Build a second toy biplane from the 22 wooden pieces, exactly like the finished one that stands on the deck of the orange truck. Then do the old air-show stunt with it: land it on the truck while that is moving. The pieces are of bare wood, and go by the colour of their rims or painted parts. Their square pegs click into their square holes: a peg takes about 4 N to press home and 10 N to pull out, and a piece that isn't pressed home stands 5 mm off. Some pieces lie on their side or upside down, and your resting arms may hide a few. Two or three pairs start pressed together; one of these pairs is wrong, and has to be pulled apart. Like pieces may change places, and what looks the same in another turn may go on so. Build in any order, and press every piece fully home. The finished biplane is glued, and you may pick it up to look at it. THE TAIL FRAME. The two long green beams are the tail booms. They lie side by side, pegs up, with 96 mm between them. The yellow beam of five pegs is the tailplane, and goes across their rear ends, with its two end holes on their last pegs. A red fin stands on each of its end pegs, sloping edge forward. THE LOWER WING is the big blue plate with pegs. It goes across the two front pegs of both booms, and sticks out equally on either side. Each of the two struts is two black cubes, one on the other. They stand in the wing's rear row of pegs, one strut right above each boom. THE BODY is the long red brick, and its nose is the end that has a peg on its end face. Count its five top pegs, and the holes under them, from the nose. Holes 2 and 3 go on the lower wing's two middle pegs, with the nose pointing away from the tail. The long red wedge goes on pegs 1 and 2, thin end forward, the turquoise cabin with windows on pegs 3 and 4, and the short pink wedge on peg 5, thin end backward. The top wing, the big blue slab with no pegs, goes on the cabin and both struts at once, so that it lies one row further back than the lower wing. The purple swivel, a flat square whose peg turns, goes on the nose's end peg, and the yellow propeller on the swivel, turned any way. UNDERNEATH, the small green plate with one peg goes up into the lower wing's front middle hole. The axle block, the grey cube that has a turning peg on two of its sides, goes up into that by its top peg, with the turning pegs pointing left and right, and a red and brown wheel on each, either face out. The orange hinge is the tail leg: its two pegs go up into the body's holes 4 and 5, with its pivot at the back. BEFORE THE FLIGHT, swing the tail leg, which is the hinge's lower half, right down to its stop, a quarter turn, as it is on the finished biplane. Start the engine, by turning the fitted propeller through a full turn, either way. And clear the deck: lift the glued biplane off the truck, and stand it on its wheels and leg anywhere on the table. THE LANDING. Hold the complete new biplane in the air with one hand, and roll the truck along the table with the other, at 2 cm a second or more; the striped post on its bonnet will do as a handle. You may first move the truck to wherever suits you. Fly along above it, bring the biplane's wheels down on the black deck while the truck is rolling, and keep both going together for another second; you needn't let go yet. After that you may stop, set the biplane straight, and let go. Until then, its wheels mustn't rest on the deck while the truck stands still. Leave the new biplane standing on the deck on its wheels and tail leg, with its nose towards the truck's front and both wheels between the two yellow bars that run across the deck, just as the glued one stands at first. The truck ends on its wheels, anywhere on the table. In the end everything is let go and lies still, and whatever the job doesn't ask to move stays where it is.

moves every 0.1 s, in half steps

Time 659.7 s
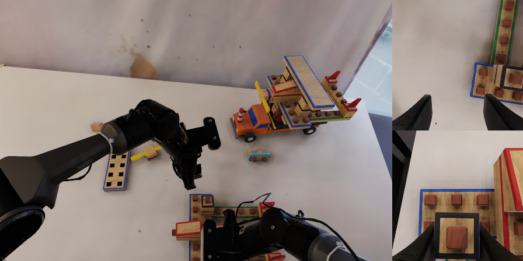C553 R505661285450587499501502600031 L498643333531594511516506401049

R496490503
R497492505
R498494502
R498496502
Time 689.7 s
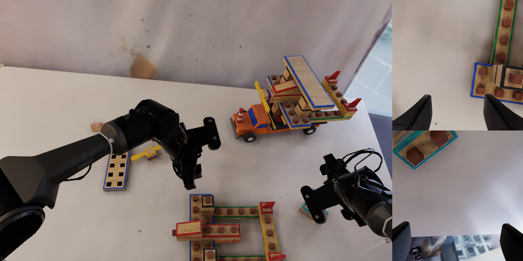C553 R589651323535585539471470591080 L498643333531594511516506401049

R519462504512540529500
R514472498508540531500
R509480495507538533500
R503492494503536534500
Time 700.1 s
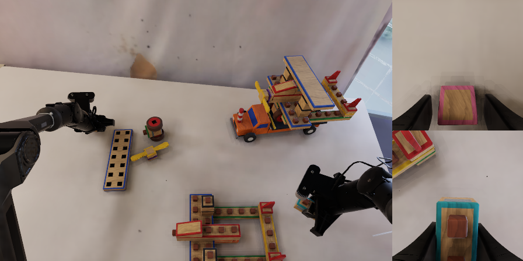C553 R569662314480596521556494582031 L411677394499586550600501501049

R444446457512486496490
R445450455512486496490
R445454449514484498490
R444458445514484498490
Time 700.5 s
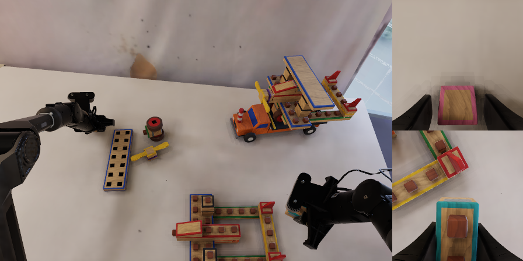C553 R560654308480594526549487586031 L411677394499586550600501501049

R446460445514484498490
R442464445512482500490
R438468446510478501490
R438470448510478501490
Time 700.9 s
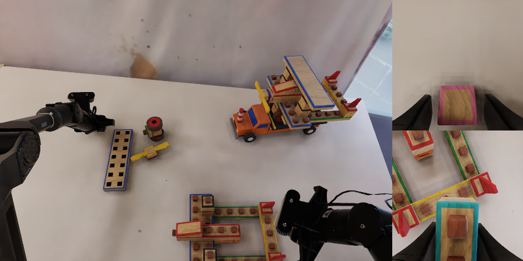C553 R549648298476592531538480590031 L411677394499586550600501501049

R432474461504474501490
R426476474498472500490
R433478485496474501490
R432482507492478499490
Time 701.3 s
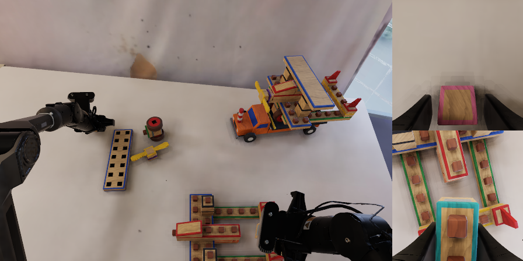C553 R538645293471592526525481595031 L411677394499586550600501501049

R428490522488478498490
R427494530485480496490
R427506530485480494490
R425514528485482494490
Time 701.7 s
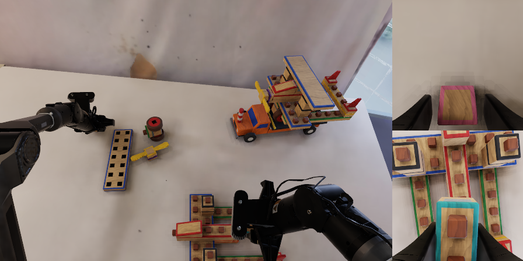C553 R526645296469594514513489599031 L411677394499586550600501501049

R429518526485482494490
R436520521487486494490
R448520515491488493490
R457520510493492495490
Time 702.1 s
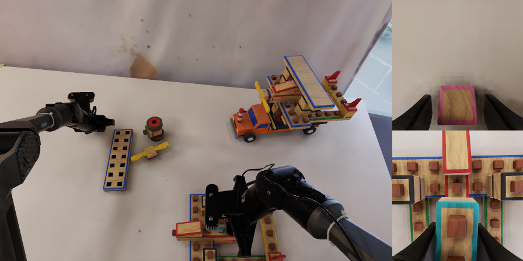C553 R515650300472596504504497600031 L411677394499586550600501501049

R465516511495494497490
R477508511
R485508510500496498490
R491508507
